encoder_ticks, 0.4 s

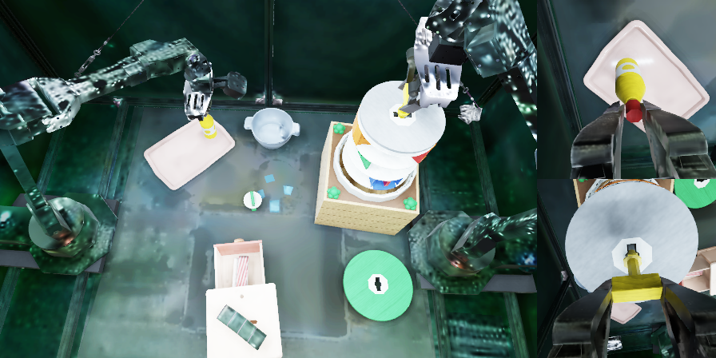R joints -39 -7 -28 2 126 147, 157 -249 422, -1 -1 -100, -100 6 1, 42. L joints 45 16 -1 -1 73 43, 304 163 140, 0 -2 -100, -100 -1 0, 15. Camera -232 -27 927, 41 2 -91, 5 -100 1
1603,1963,1727,2067,3477,3722,42,2562,2236,2032,2037,2875,2540,15

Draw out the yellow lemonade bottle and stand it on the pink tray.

1603,1963,1727,2067,3477,3722,0,2569,2268,1994,2049,2901,2549,0
